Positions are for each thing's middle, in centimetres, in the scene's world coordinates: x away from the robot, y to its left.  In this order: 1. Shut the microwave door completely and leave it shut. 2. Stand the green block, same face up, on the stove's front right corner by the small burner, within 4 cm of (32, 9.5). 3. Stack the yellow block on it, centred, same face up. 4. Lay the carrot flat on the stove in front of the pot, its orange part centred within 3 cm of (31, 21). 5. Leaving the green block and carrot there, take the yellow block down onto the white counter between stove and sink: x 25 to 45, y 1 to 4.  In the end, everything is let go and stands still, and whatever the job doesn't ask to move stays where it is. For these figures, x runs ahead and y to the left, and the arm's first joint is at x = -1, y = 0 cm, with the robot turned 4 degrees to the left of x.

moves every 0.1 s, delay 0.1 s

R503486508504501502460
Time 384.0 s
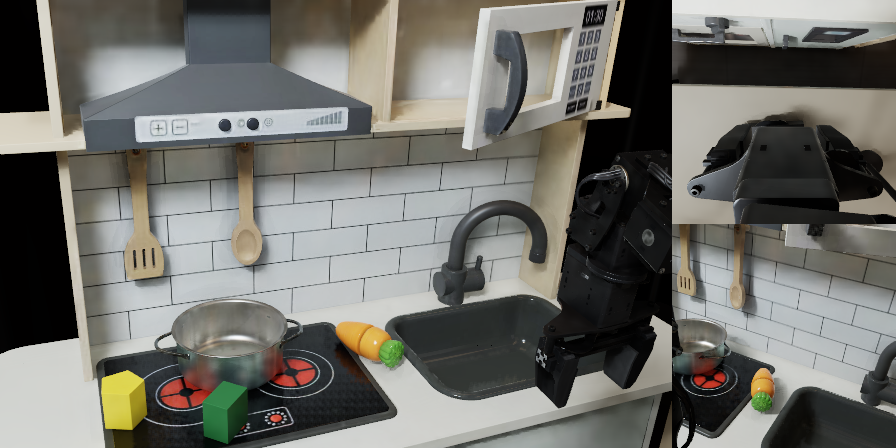C522 R549574357499600510409503460052

R505469515510502504460
R507453525519504507462
R508444531525505510481
R507441535530507512500
R506442538532508512500
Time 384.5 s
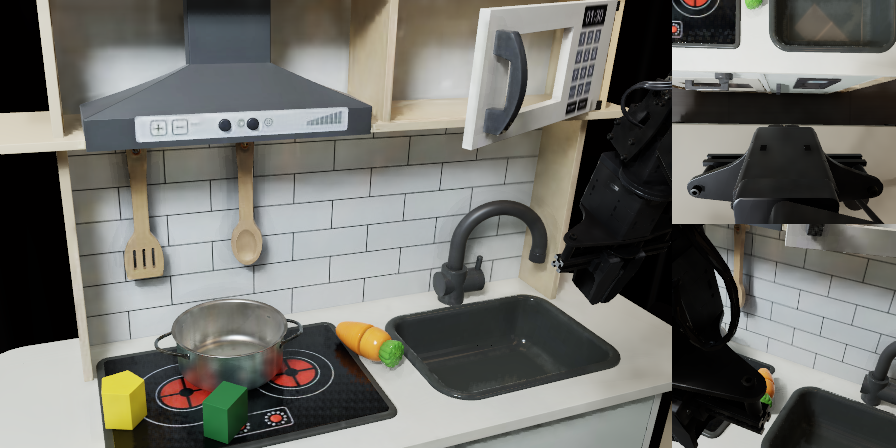C522 R550555368488592536408503462000

R500444541531507512500
R496447543530507512500
R485459543524504510500
R477471541517503508500
R470484532509499503500
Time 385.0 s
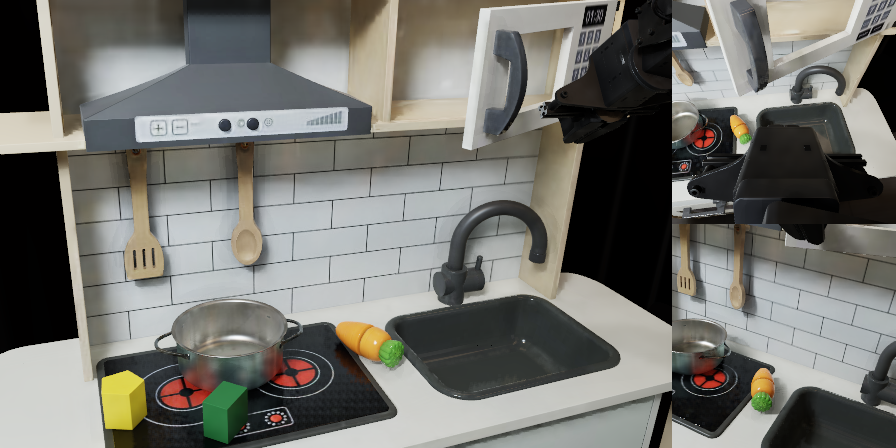C522 R547531390479559578404500474000

R468494523502498501500
R469497521
R469496522
R471498524
R471497525
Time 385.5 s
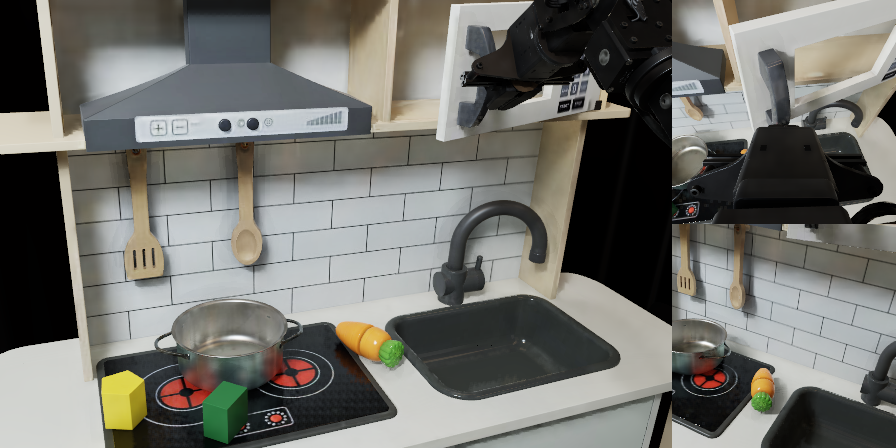C522 R534528402478555580403500474000

R474498527
R476499528
R482499524
R485499521
R490499517
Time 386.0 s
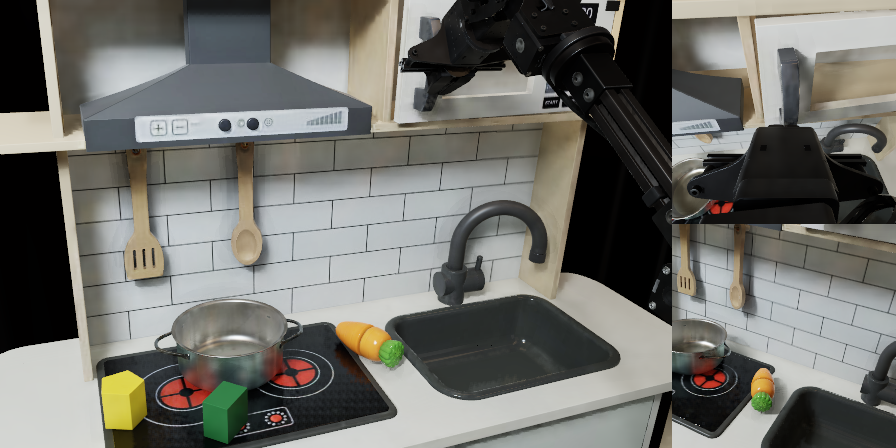C522 R523528414477555580404501472000

R493499516
R502498503
R509501494
R511498494
R509496496
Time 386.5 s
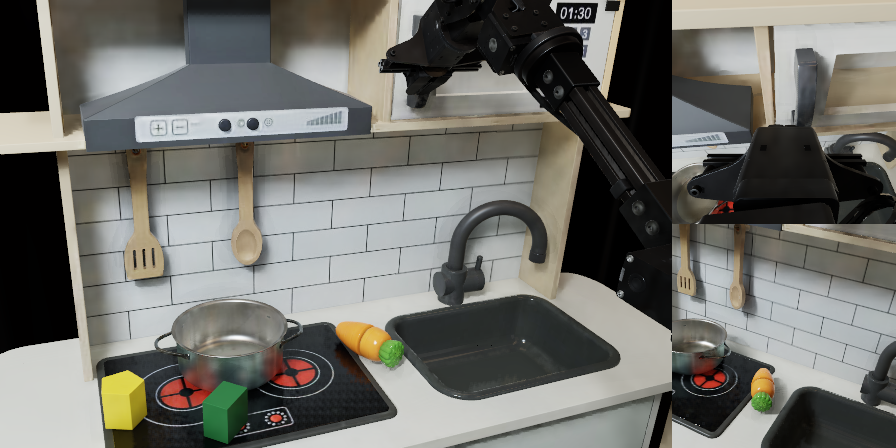C522 R519529417476556579405500470000

R509494497502502501500
R507494498
R506494498
R505494498
R505494498
R506494498
R505495498
R505494498
R505494498
R505494498
R505494498
R505495498
R505494498
R505494498
R505494498
R505494498
R505495498
R505494498
R505495499
R506494498
R506494498
R505494498
R505494498
R504502485501502501540
R504509473501502501540
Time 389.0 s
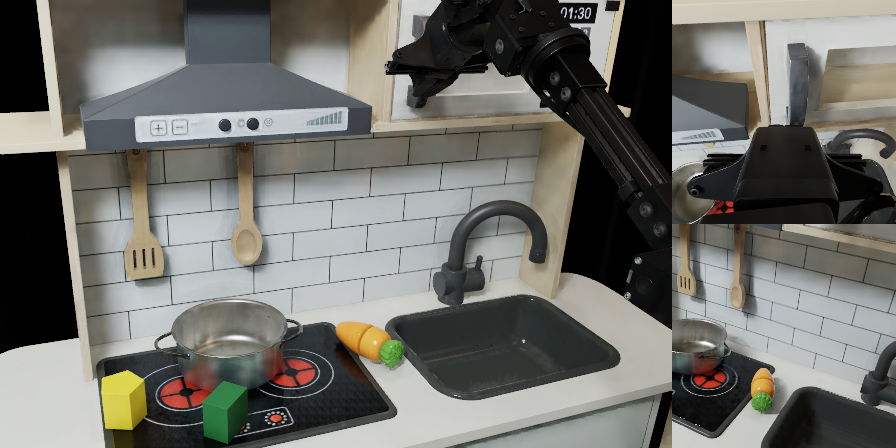C522 R521530416477557579404501471005

R493521461495505502540
R481528456489508503522
R470537458483510502509
R466541462479511501500
R462543467477512501500
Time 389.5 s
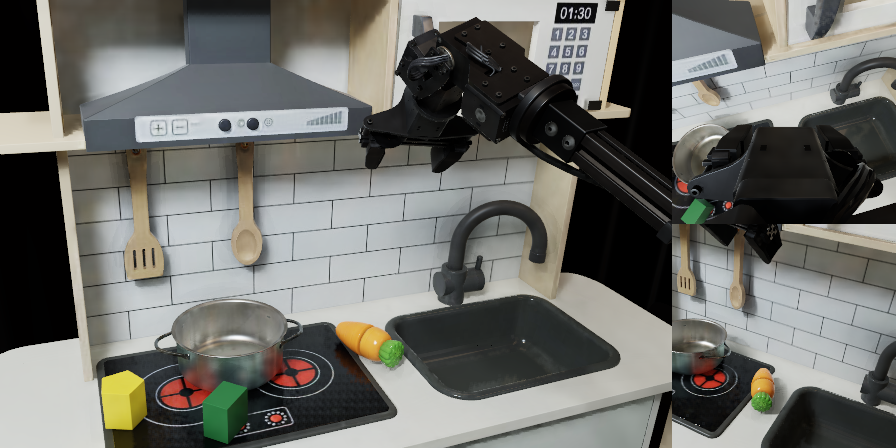C522 R515545400487570570401494488051

R460545471475514501500
R459548476474514500500
R458548477473515501500
R456547480474515502500
R456547482476514501500
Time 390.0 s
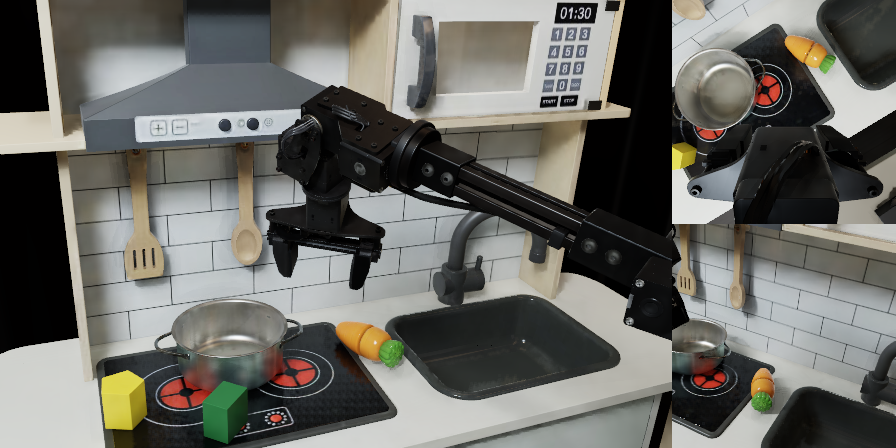C522 R496569386500594534402494519051

R457545486480511501500
R458543489484509501500
R467533494490506501500
R476525498495503501500
R491510501499502500500
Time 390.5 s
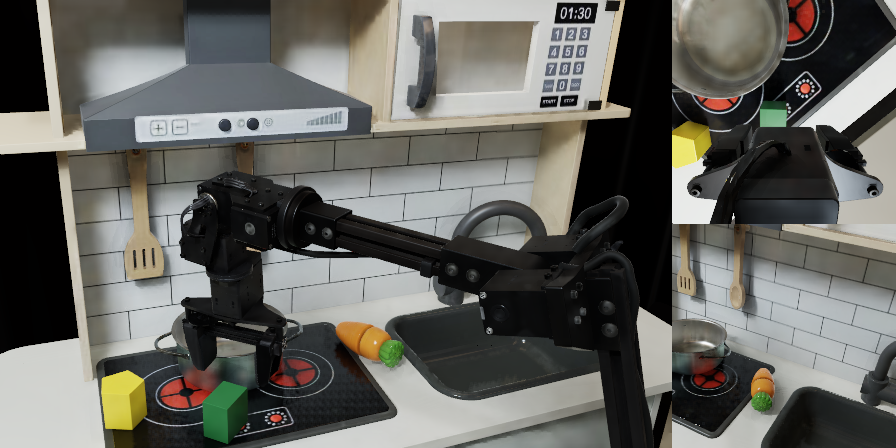C522 R479590380504600506406501535051

R503500502500501499500
R504495502
R502495501
R500495501
R501495501
R500496501
R500496501
R501495501
R501496501
R500495502
R501496501
R501496501
R500495501
R500495501
R500495501
R501497501
R501496501
R501494501
R501495501
R500496501
R500496502
R501496501
R501495501
R501495501
R501495501
R501495502
R502511501500502500500
R503526500499503500500
R505531500499503499500
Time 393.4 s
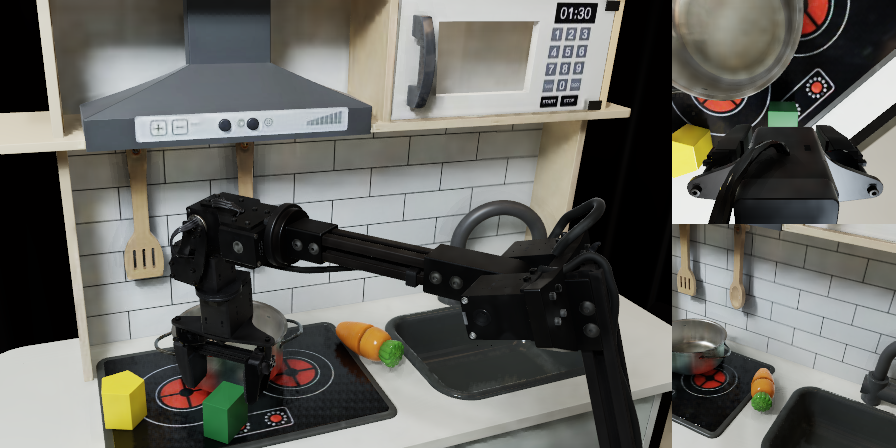C522 R478595380504600505406502535051

R504528501499503499500
R500509501500501500500
R497493501501500502500
R497490502
R498492502
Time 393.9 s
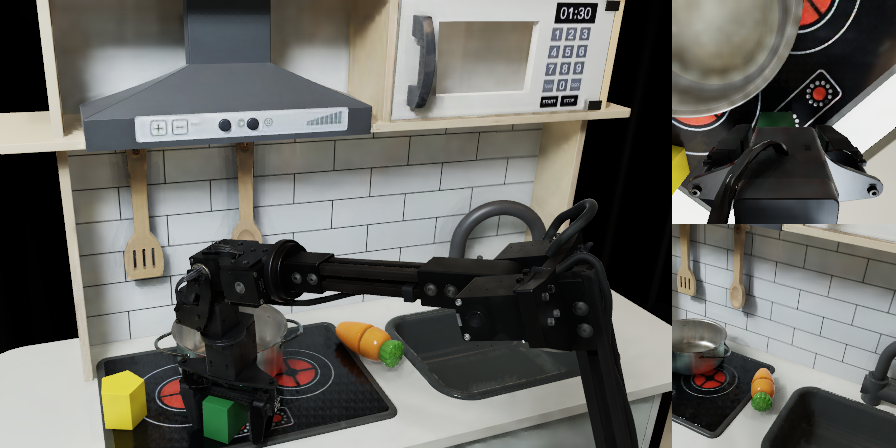C522 R478604380506600504407504536051

R499494501
R499495501
R499495502
R499495502
R499496501
R499495501
R499494501
R499495502
R499495502
R499495501
R499494501
R500494502
R499495502
R499495501
R499495501
R500495502
R500494502
R499495501
R499495501
R499495501
R499495501
R499495501
R499495501
R500475502502500501500
R500456503
R499460502
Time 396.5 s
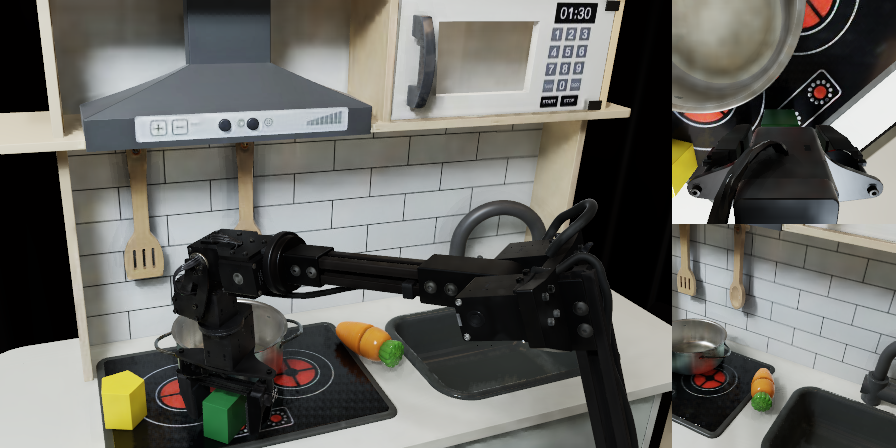C522 R478599380505600504407503536051

R499472501502500503500
R500490500501500501500
R500500500500501500500
hold
hold
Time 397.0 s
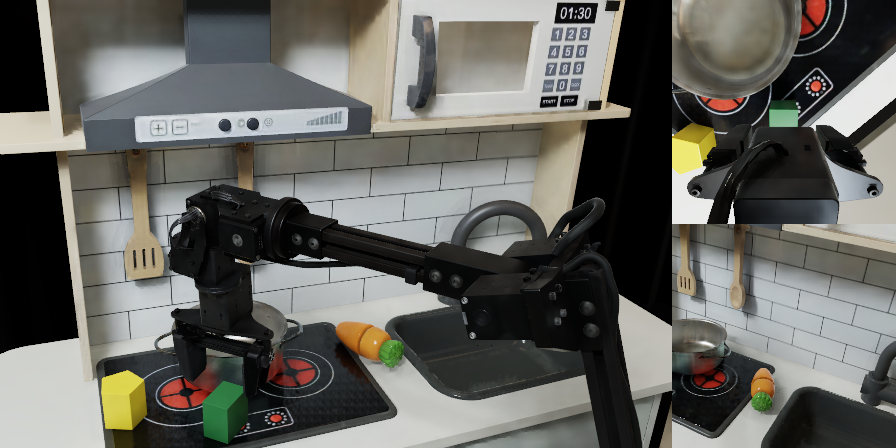C522 R477592380504600505407501537051

R501498501
R501498501
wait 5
R500513501499501500500
R501527502
R502532502
R503531501499502499500
R501515500499500499500
R500500499500499500500
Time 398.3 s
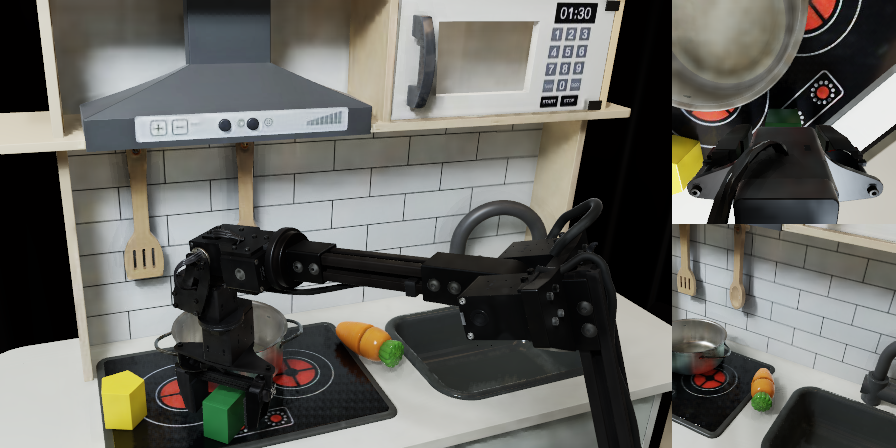C522 R477601380503600505407501536051

R499495499
R500497500
R500499500
hold
R499500500500500500460
R499500500500500500460
R500501500500500500462
